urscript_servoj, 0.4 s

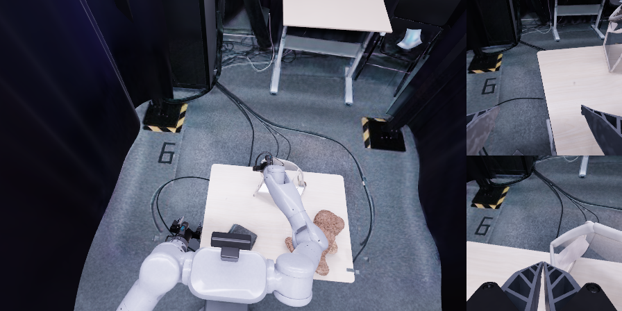R joints -55 -65 47 -72 64 42 -25, 596 -127 197, 63 16 -76, 15 -98 -9, 0. L joints 150 -61 -87 -130 -20 11 13, 257 200 205, 82 -12 -56, -15 -99 -1, 83. Camera -107 -4 1539, 48 2 -87, 9 -100 2
servoj([-0.9667, -1.1360, 0.8195, -1.2618, 1.1084, 0.7306, -0.4313]) # right
rq_move(255) # right
servoj([2.6169, -1.0595, -1.5225, -2.2728, -0.3481, 0.1925, 0.2200]) # left
rq_move(0) # left

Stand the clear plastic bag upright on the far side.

servoj([-0.8633, -1.1858, 0.8495, -1.1521, 1.2038, 0.9652, -0.4895]) # right
rq_move(132) # right
